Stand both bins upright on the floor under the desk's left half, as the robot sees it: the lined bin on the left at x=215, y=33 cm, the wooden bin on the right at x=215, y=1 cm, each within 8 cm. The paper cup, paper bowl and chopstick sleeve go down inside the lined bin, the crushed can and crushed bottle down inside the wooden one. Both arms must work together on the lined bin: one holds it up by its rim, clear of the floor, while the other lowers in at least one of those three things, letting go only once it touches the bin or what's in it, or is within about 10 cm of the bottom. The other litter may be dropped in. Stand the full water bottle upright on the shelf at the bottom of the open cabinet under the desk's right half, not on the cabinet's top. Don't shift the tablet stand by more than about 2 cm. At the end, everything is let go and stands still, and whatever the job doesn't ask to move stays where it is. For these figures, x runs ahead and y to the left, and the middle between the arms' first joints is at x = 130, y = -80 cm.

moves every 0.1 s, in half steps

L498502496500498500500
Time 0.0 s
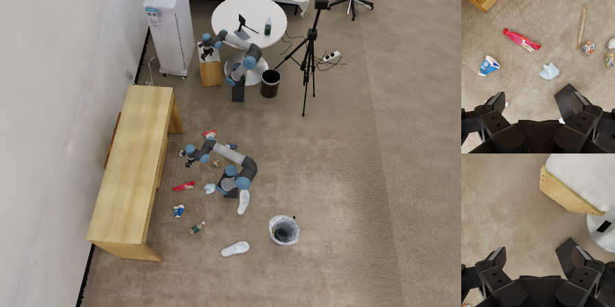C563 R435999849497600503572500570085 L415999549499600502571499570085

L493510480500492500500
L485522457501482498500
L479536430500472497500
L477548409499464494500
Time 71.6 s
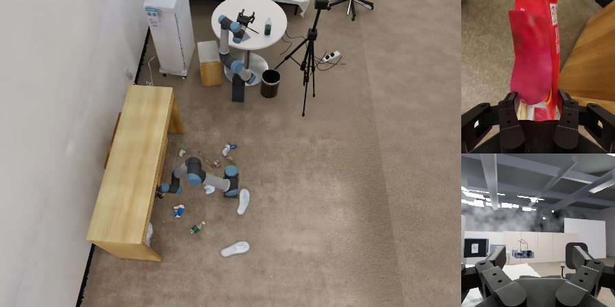C563 R535977846535470588593498462085 L320999507452587511458466584047

L411324296490474557490
L437302275485472561490
L450326302488476553490
L483346331487480545490
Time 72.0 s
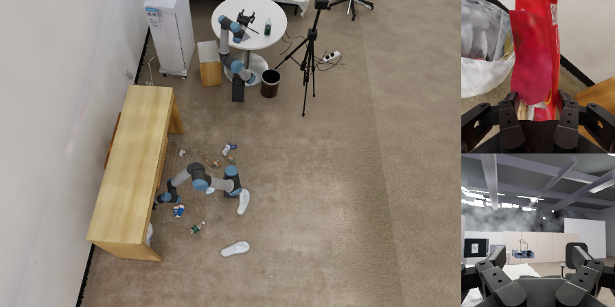C563 R535977846535470588593498462085 L309999474426568497458458580047

L499364356487484538490
L505364355486482537490
L505438436494492515490
L499480484
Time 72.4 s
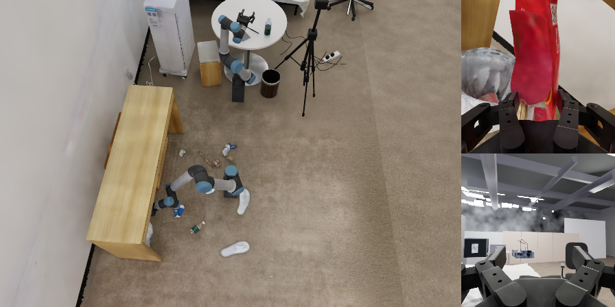C563 R535977846535470588593498462085 L310999453416553486459455579047

L497494498
L498494499
L498496499
L498496499
hold
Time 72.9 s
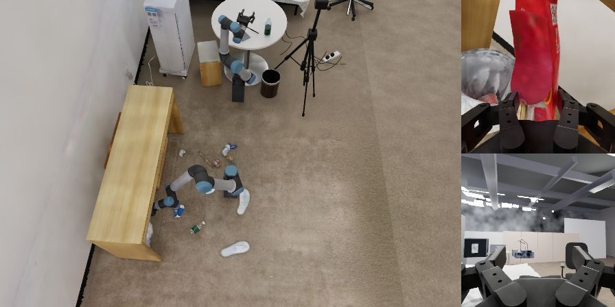C563 R535977846535470588593498462085 L310999453416553486459455580047

hold
L490502490496500499490
L465508467486498499490
L435520437472498497490
L411536412460496493490
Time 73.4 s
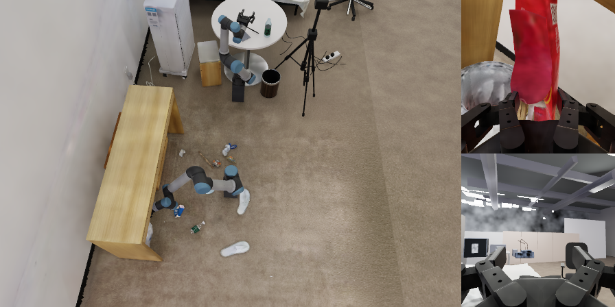C563 R535977846535470588593498462085 L302999446416551479458465584047

L403548399454494488490
L408554395452492487490
L421556408458492486490
L442552427467494488490
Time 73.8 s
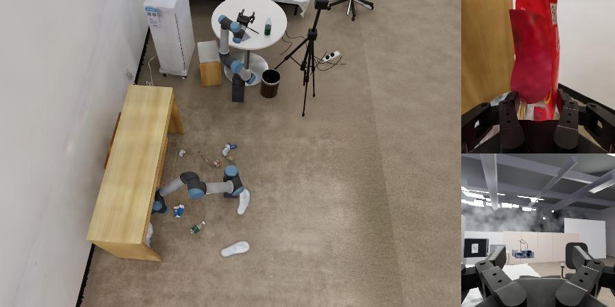C563 R535977846535470588593498462085 L287999430420547463453490588046

L464542454478496489490
L487530481490498493490
L498524496
L500522503
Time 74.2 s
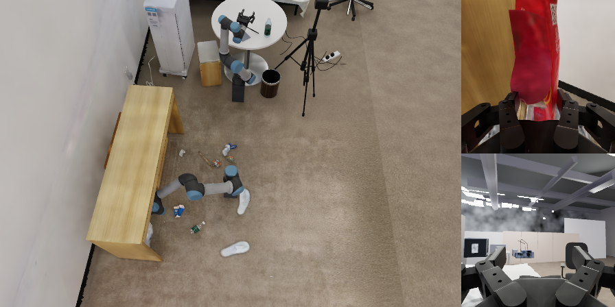C563 R535977846535470588593498462085 L283999424423547457451500587047

L500520503
L500520503
L500520503
L499514502
L499510502
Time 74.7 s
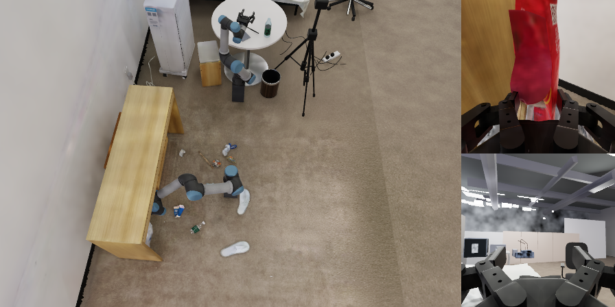C563 R535977846535470588593498462085 L283999424423547457451500587047

L499506502
hold
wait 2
L498548499
L498634499
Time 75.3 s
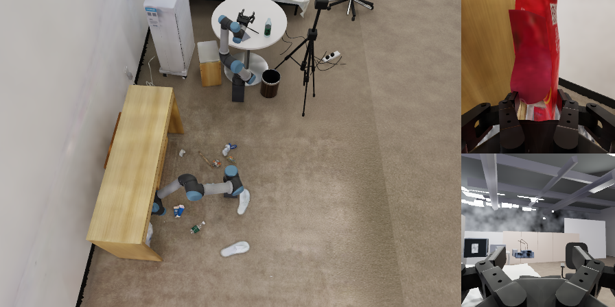C563 R535977846535470588593498462085 L283999424423547457451500587047

L502668501
L502610501
L500530500
L498496499
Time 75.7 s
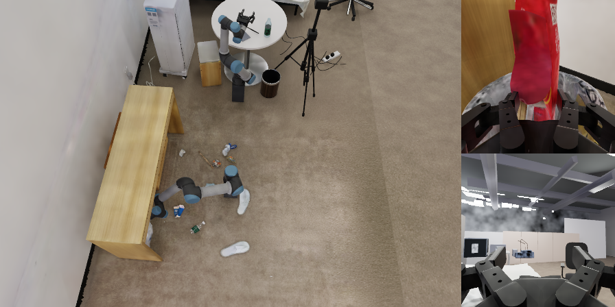C563 R535977846535470588593498462085 L283999424423548457451500587047

L498496499
L498496499
L498496499
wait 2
L500498500499500502539
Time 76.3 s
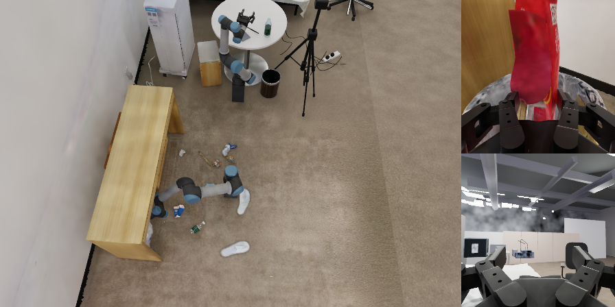C563 R535977846535470588593498462085 L283999424423547457451500587047

L500498500499500502539
L500498500500500500539
L500500500501500498532
L500500500500500500521
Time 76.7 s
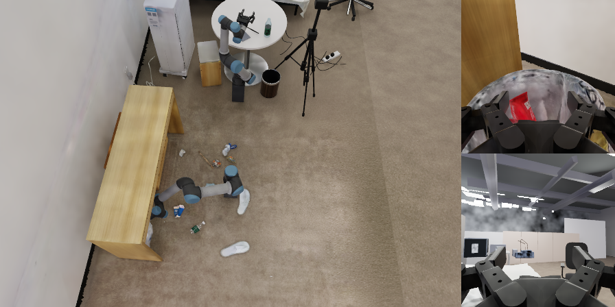C563 R535977846535470588593498462085 L283999424423548457451500587080

L500494500499500502509
L500496500
hold
hold
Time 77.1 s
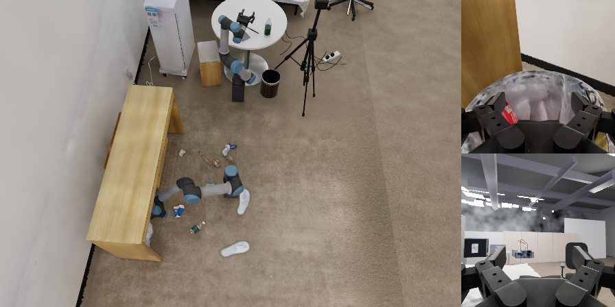C563 R535977846535470588593498462085 L283999424423547457451500587085

hold
hold
hold
L512498491504500498500
L541496471516494492500
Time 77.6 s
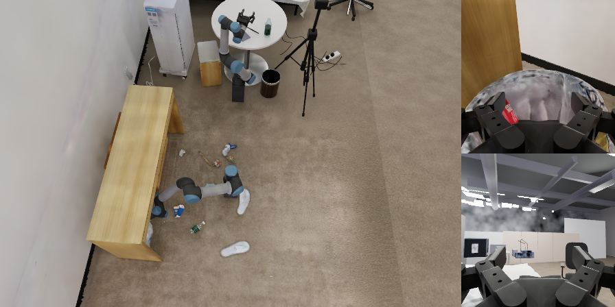C563 R535977846535470588593498462085 L284999423424549458451499587085

L586492447531486481500
L631488433546478474500
L670486434553472472500
L692482445556468474500
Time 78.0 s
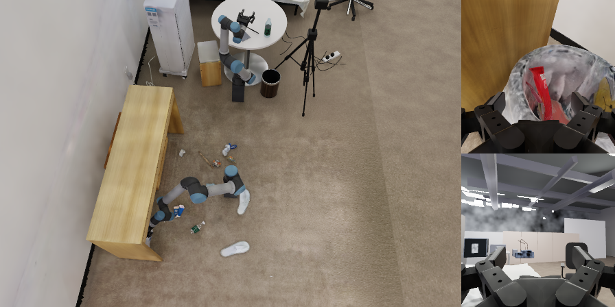C563 R535977846535470588593498462085 L304999414436568464441487579085

L695482464553468475500
L667484481545472479500
L614486494528480486500
L552488496512490494500
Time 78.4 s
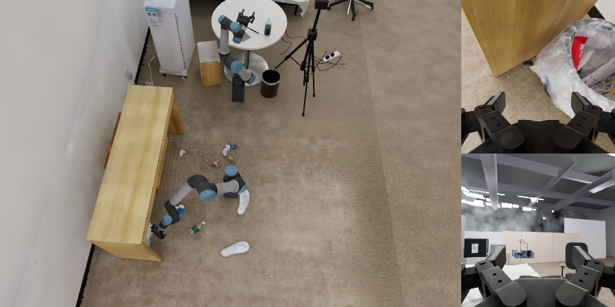C563 R535977846535470588593498462085 L335999410454585477425476561085

L514490498
L502492497
L501492496
L501492496
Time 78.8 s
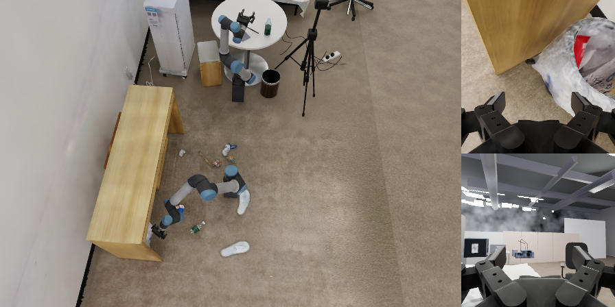C563 R535977846535470588593498462085 L336999409454586477424476561085

L501494498
L501496498
hold
hold
L502518511506498499500
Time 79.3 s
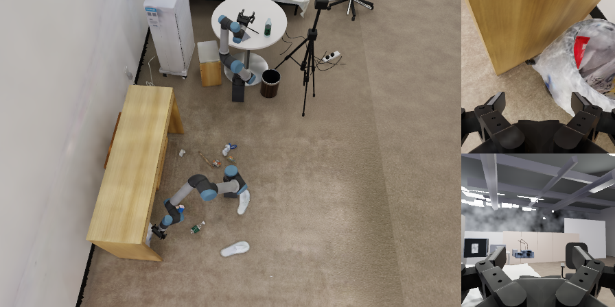C563 R535977846535470588593498462085 L336999409454586477424476561085

L508568546522492491500
L524636592544486480500
L544696639564476467500
L568724671574468457500
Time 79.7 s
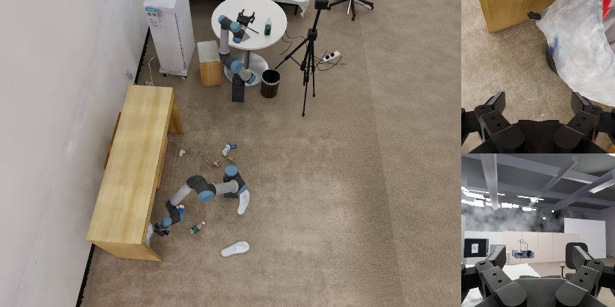C563 R535977846535470588593498462085 L341999426467594498415471544085

L590724692575460448500
L564644629548474466500
L572624625543474462500
L579616625542472459500
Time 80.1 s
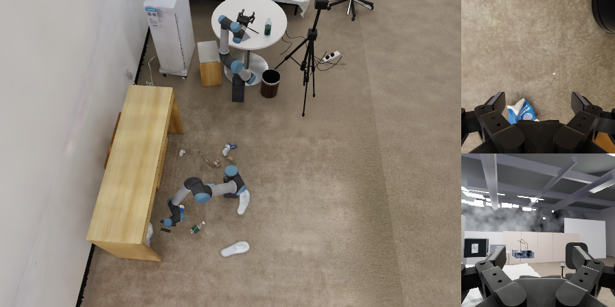C563 R535977846535470588593498462085 L354999451488596526403483518085

L596626643547466450500
L566580593529478467500
L536542546513492482500
L514522518505498494500
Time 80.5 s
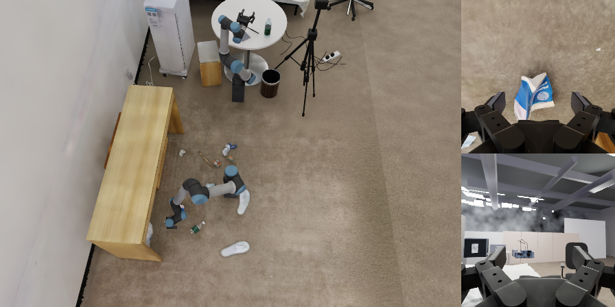C563 R535977846535470588593498462085 L363999466500591542400499503085

L508516509
L507514508
L507514508
L507514508
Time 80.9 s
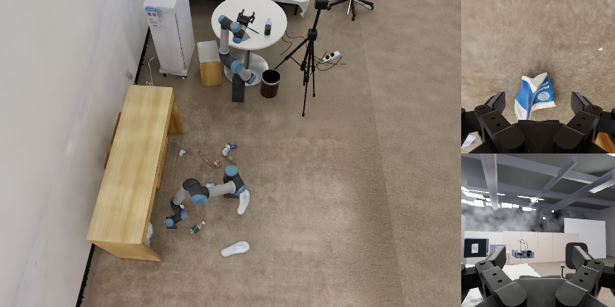C563 R535977846535470588593498462085 L364999467501591542400500503085

L506510505
L505506504
L503504502
hold
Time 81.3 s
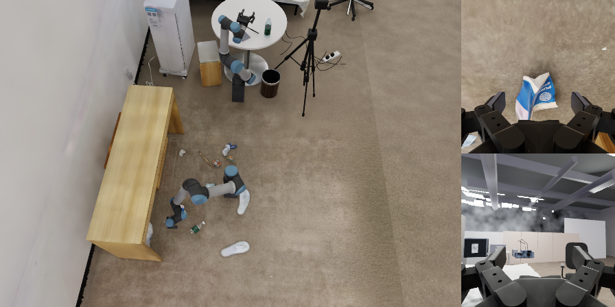C563 R535977846535470588593498462085 L364999467501591542400500503085

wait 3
L501512506
L501522508
L502530514
L502530514500502500500
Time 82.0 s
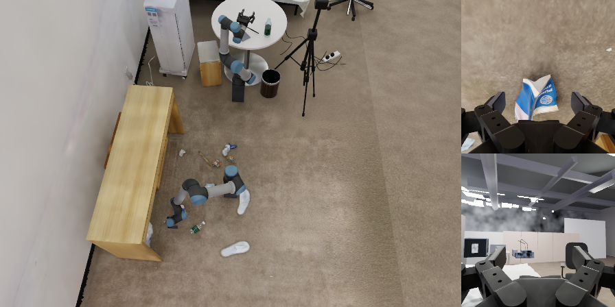C563 R535977846535470588593498462085 L365999468502591542400500503085

L501530516
L501530513
L501528513
L501528513
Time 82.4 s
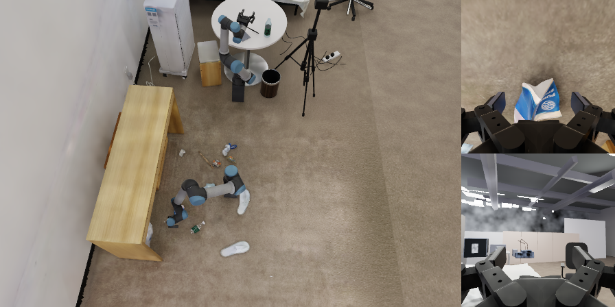C563 R535977846535470588593498462085 L365999471502591542400500504085

L498516509
L498516509
L498514509
L500520510502502501500
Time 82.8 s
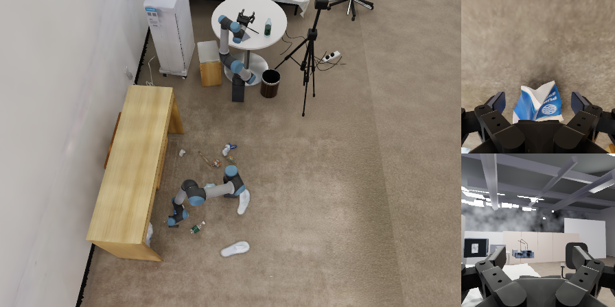C563 R535977846535470588593498462085 L365999473502591542400500504085

L498518509
L500516507
L497514508
L496512505
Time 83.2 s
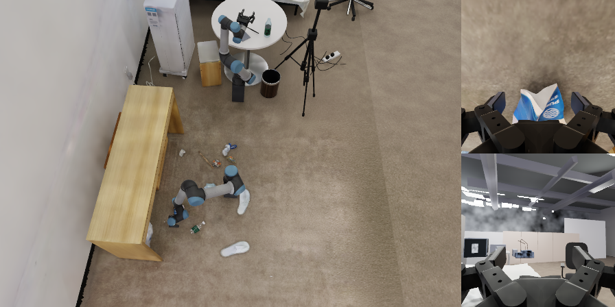C563 R535977846535470588593498462085 L366999474502590543400500505085

L498512506
L496510505
L496508505
L496508505
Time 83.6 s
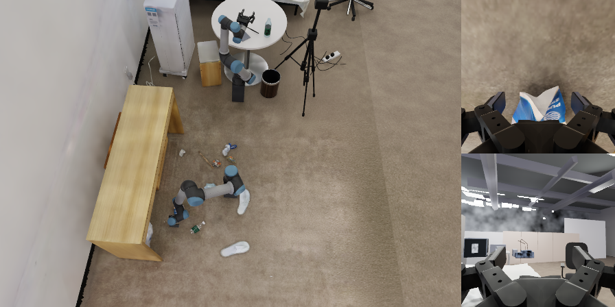C563 R535977846535470588593498462085 L366999475502590543400500505085

L498506503
L498506503
L496504502
L496504502
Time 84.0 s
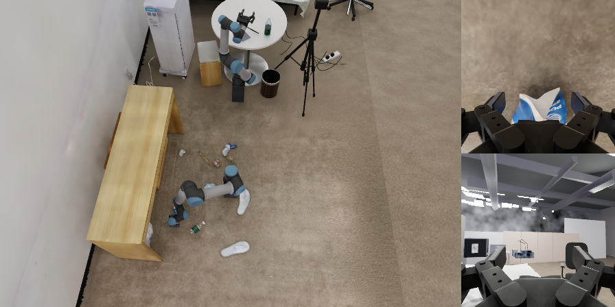C563 R535977846535470588593498462085 L366999476502590543400500505085

L496504502
L496504502
L496504502
L496504502
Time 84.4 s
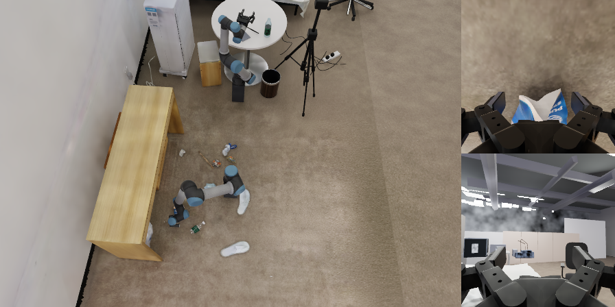C563 R535977846535470588593498462085 L366999476502590543400500505085

L496504502
L496504502
L496502502
L494502501
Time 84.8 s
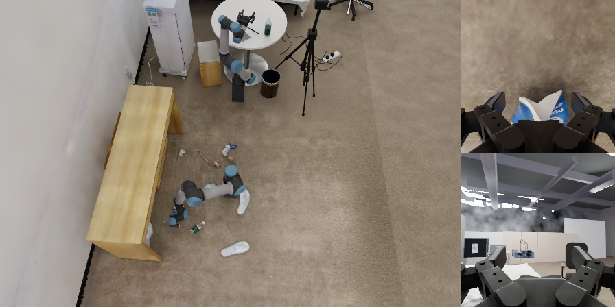C563 R535977846535470588593498462085 L366999477502590543400500505085

L494502501
L496504502
L496502502
L497500500
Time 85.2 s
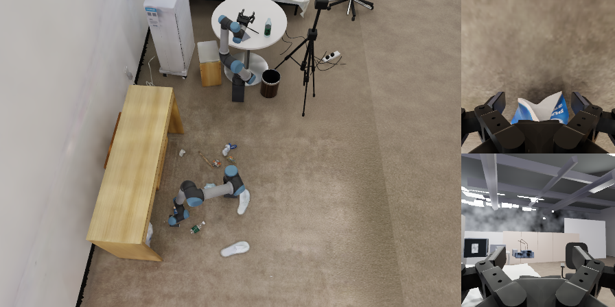C563 R535977846535470588593498462085 L366999477502590543400500505085

L496498499
L496498499
hold
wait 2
L500500500500502500460
